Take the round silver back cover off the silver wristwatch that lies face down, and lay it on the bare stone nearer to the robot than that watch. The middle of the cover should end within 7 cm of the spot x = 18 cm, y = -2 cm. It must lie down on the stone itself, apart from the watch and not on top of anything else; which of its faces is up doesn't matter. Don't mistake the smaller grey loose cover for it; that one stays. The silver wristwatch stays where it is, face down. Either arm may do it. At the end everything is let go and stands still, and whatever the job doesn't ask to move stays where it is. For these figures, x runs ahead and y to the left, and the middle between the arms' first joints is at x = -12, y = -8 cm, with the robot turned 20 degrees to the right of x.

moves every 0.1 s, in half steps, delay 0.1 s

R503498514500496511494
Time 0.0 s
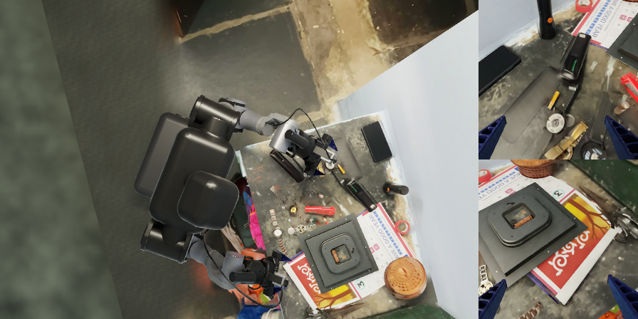C589 R541961143579559482477501403104e441955173 L583964251571561463454500411104e486956297

R504496526500492522494
R512490536499488526489e565474428
R511492539501486530492e573464421
R511492539500484532488
R512490543500486532491
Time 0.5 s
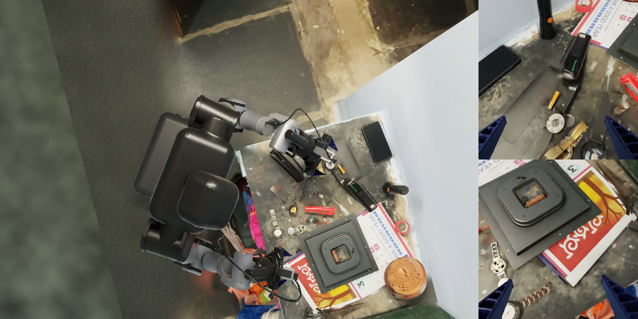C589 R542961152565575490486499401089e454949160 L583964251571561463454500411104e486956297

R509492535495486532487e561382363
R508496533495486532491
R510498537498486533488
R510496537498486533492e575408478
R508498533498488533488e571416496
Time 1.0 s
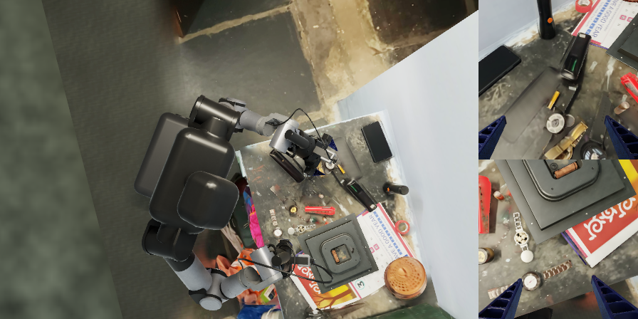C589 R543959163540591497500497400070e472924138 L583964251571561463454500411104e486956297

R511498534497488531491
R510502537500488532488
R508504538500488532491
R508510533498488533488
R508514533500488532491
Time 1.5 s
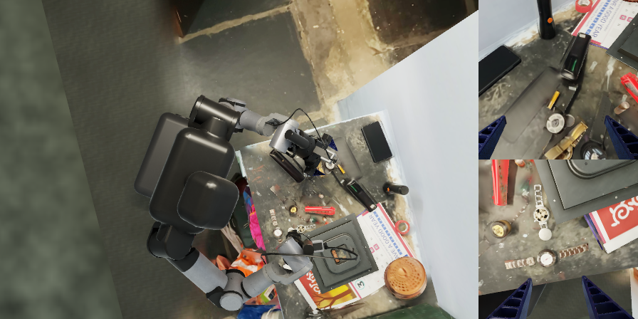C589 R545960174511599500513499401050e489908143 L583964251571561463454500411104e486956297

R505540519499496520500
R503562507
R497552503e495498493
R497552503e496494491
R505560496
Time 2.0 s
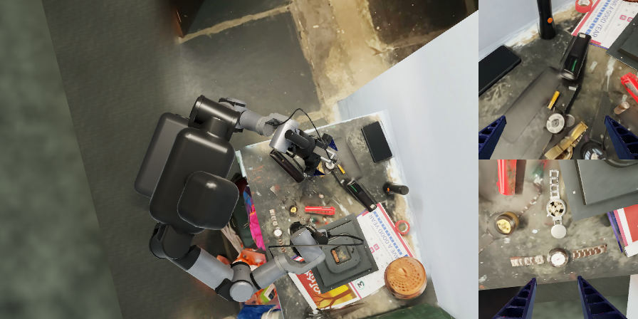C589 R546971179500600501517501401044e495906150 L583964251571561463454500411104e486956297

R498552501
R496544501
R500544500e497504499
R496544501e499502498
R498532494
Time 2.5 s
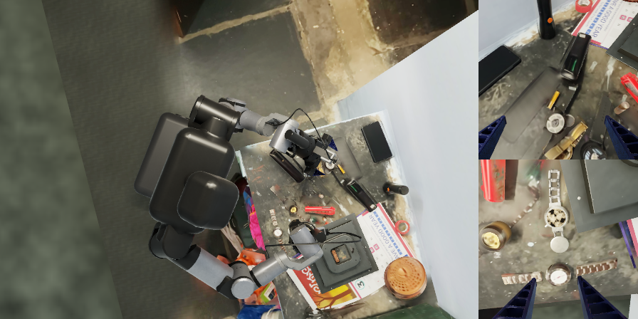C589 R546985180500600500517500401044e494909151 L583964251571561463454500411104e486956297

R501520497
R498518501
R499518498
R499518498
R497516499
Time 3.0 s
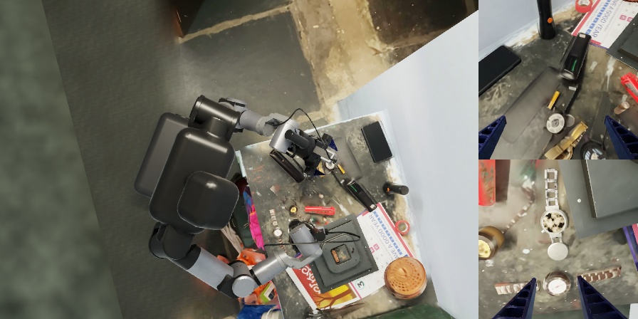C589 R547988179500600500517500401044e494910152 L583964251571561463454500411104e486956297

R497516499
R499516498
R500514500
R498508501e501494497
R497504499e500492496
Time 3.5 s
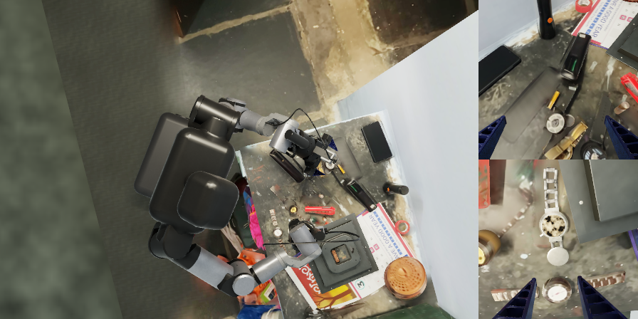C589 R546992180499600501517501401044e494911153 L583964251571561463454500411104e486956297

R502500495
hold
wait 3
R499518498500496500494
R497532497500494500494
R493532498500494500500
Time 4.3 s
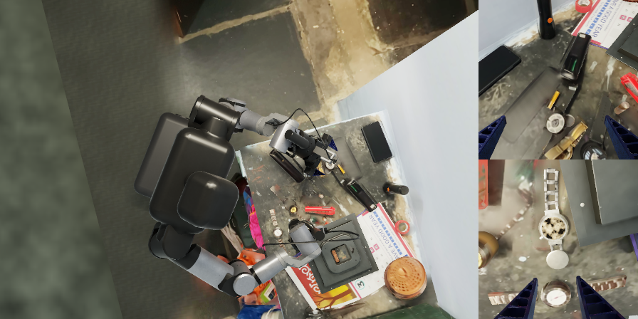C589 R547994179500600500519500402040e494911153 L583964251571561463454500411104e486956297

R495526498
R497524499500496500500
R497522499
R497518499501498502500
R497516499501496502500
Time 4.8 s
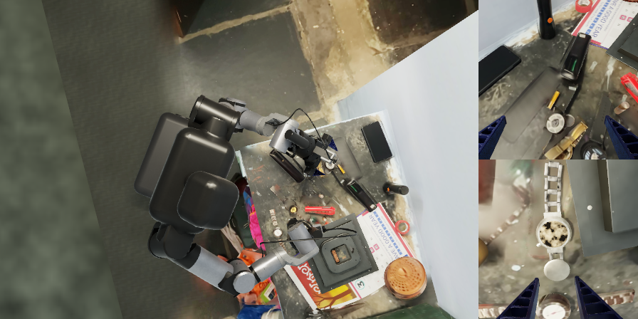C589 R546999179500600500522500402038e494913154 L583964251571561463454500411104e486956297

R497514499
R496514501
R497516499
R497510499
R497504499
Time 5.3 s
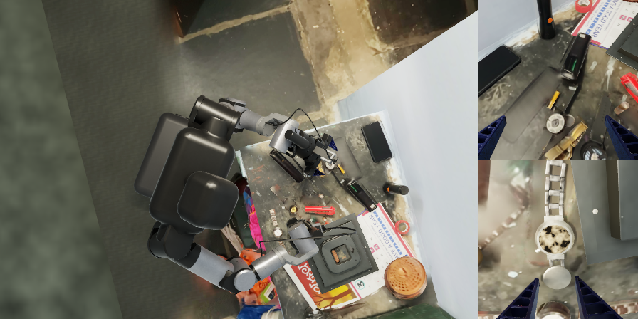C589 R546999179500600501524501403038e494915155 L583964251571561463454500411104e486956297

hold
hold
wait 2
R498502501500500500485
R498502501500500500485
R500500500500500500492
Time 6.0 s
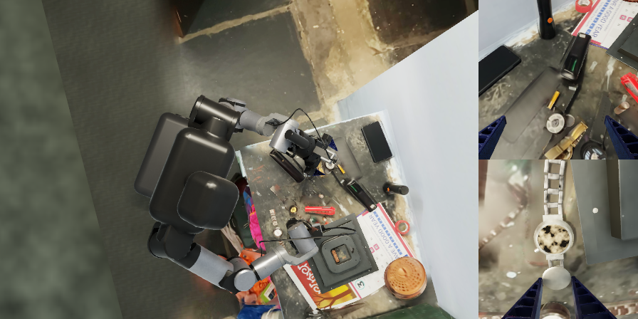C589 R546999179500600500524500403029e494915155 L583964251571561463454500411104e486956297

hold
hold
hold
R500500500500500500506
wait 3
R500490500
R500478500
R497458510501502497500
R496442523502504495500
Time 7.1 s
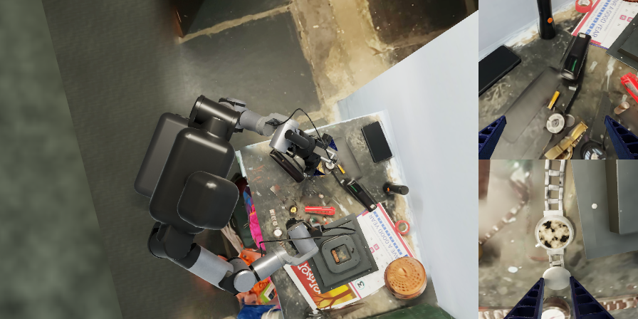C589 R545999179500600500523500403028e494914154 L583964251571561463454500411104e486956297

R489450545505504496500
R484462560505504496500
R482468565505502496500
R490478540
R491488544503502497500
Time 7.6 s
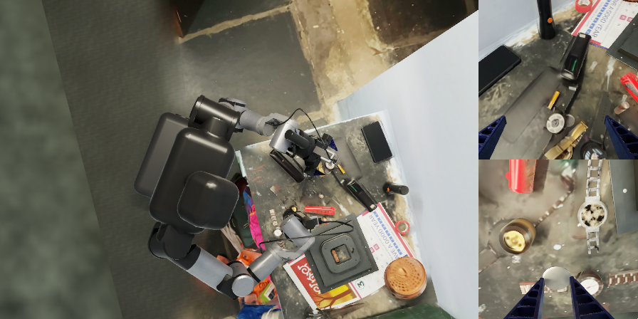C589 R542991191503600504519503402028e493912151 L583964251571561463454500411104e486956297

R484492560503506497500
R479492574505502496500
R487496544
R486502542501502497500
R483506556501506497500
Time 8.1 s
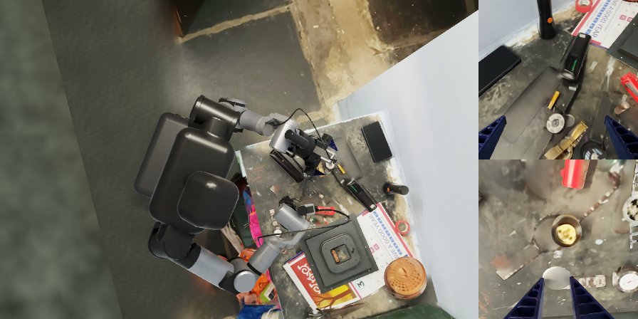C589 R539989204506600506515505401028e494913155 L583964251571561463454500411104e486956297

R477506573504502499500
R487504544
R489508543503502497500
R487514556503506497500
R478518572505504496500
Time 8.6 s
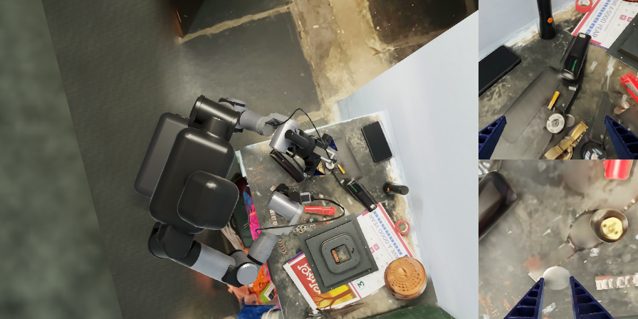C589 R535991218509599508511507401028e496916161 L583964251571561463454500411104e486956297

R487510544
R488516537502502499500
R491522544504504499500
R488524547504502499500
R492520535501504497500
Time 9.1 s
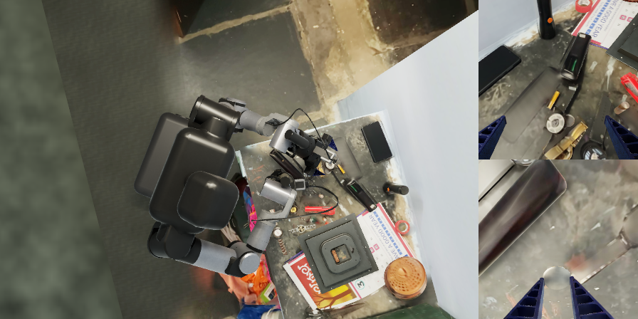C589 R531995231512599511508510401028e496920168 L583964251571561463454500411104e486956297

R493516526
R496516519e504496511
R501516515502502499500e505492509
R502512510
R499510509
